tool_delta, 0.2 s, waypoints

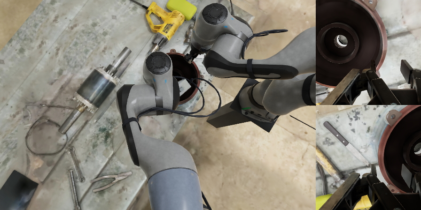R 160 934 358, 0 100 2, -75 1 -67, 46. L -13 928 212, -4 100 2, -74 -2 -67, 46. Camera 1130, 0 99 15, 100 0 0

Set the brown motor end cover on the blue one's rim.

R501502504499502499499 L508505512502506500500
